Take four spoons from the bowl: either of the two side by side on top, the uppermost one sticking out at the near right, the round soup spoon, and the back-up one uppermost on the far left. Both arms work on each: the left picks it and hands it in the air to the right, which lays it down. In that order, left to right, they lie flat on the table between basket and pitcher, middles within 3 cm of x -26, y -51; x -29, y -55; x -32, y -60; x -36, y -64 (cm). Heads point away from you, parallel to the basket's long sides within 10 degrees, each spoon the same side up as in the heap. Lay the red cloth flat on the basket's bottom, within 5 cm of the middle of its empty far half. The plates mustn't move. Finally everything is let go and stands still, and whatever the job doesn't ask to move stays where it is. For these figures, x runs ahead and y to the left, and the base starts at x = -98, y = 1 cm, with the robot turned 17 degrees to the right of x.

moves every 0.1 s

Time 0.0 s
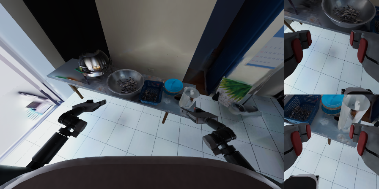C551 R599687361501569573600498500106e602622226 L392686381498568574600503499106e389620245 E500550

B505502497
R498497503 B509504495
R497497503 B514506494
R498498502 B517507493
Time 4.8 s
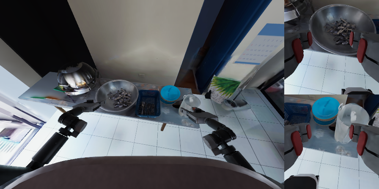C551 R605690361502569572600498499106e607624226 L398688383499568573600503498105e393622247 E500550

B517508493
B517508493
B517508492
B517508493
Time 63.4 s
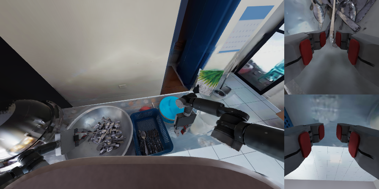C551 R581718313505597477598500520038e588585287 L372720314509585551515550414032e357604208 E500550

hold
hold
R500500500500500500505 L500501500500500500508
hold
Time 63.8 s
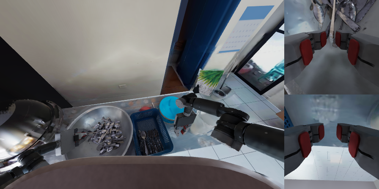C551 R581718313504597477598500520036e588585287 L372720314509585551515550414026e357604208 E500550

hold
L500500500500500500508
R500501500500500500505
hold
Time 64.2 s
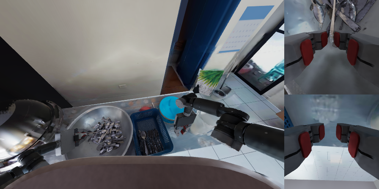C551 R581718313504597477598500520036e588585287 L372720314509585551515550414024e357604208 E500550

L500501500500500500505
R500501500500500500505 L500501501500500500506
R500501500
hold
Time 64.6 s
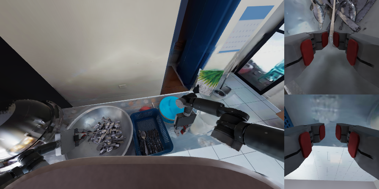C551 R581718313504597477598500520034e588585287 L372720314509585551515550414027e357604208 E500550

L500501500500500500507
hold
hold
L500500500500500500506
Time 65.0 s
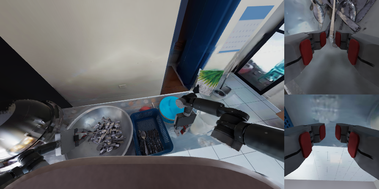C551 R581718313504597477598500520035e588585287 L372720314509585551515550414031e357604208 E500550

R500500500500500500505 L500500500500500500505
hold
L500501500500500500505
L500501500500500500506
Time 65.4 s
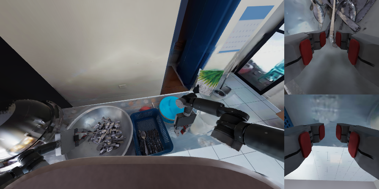C551 R581718313504597477598500520036e588585287 L372720314509585551515550414033e357604208 E500550

hold
hold
L500500500500500500507
R500501499500500500506
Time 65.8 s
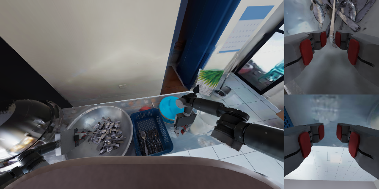C551 R581718313504597477598500520038e588585287 L372720314509585551515550414026e357604208 E500550

hold
L500501500500500500507
hold
hold
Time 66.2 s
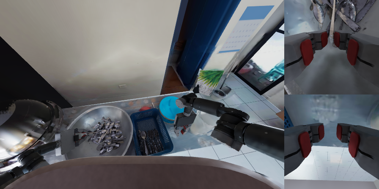C551 R581718313504597477598500520038e588585287 L372720314509585551515550414025e357604208 E500550

L500501500500500500505
L500501500500500500506
hold
hold
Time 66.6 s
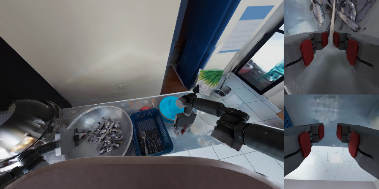C551 R581718313504597477598500520037e588585287 L372720314509585551515550414027e357604208 E500550

L501501500500500500507
L501502501
R500500500500500500506 L501503501
L500503501500500500505
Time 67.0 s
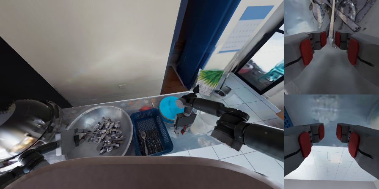C551 R581718313504597477598500520035e588585287 L372721314509586551515549414030e357604208 E500550

L500503501500500500505
L501503501
L501503500
L500502500500500500508
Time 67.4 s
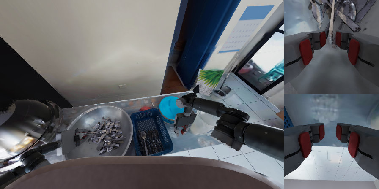C551 R581718313504597477598500520034e588585287 L372722314509586551515549414032e358605208 E500550

L500502501
R500501500500500500505 L501503501
L501503501500500501506
L500503501
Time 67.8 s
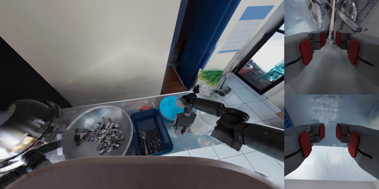C551 R581718313504597477598500520033e588585287 L372723315508585551515550415028e359606209 E500550

L501503501
R500501500500500500507 L501503501500501500505
L501503501500501500505
L500503501
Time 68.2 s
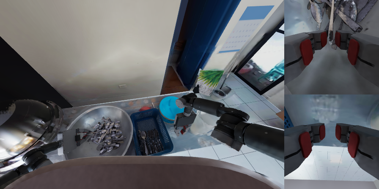C551 R581718313504597477598500520035e588585287 L372724315508586551515550414025e359606209 E500550

L500503501
L500502501500500500508
L500502502
L501502501
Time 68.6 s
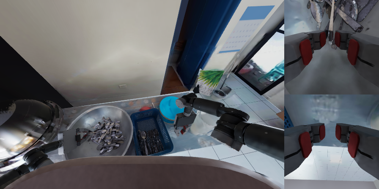C551 R581718313504597477598500520035e588585287 L372724316508585551515550415029e359606210 E500550

L501502501
L500500500
L500500500
hold
